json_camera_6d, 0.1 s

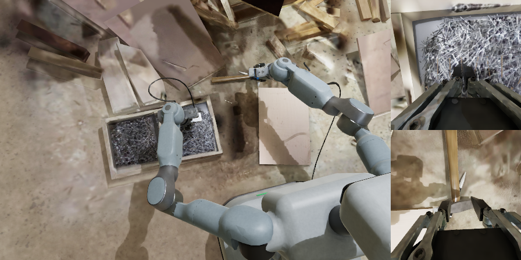R 314 -302 1524, -21 -14 97, -8 -98 -16, 43. L -16 -35 1463, 26 10 96, 18 97 -15, 4. Camera 1525, 0 -16 -99
{"right": {"position": [0.314, -0.302, 1.524], "rotation": [-0.975, 0.108, -0.194, -0.078, -0.985, -0.156], "gripper": 0.043}, "left": {"position": [-0.016, -0.035, 1.463], "rotation": [0.949, -0.212, -0.235, 0.179, 0.972, -0.155], "gripper": 0.004}}

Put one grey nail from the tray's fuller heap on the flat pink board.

{"right": {"position": [0.313, -0.302, 1.524], "rotation": [-0.975, 0.109, -0.193, -0.079, -0.985, -0.155], "gripper": 0.042}, "left": {"position": [-0.016, -0.030, 1.466], "rotation": [0.949, -0.215, -0.231, 0.180, 0.970, -0.161], "gripper": 0.001}}
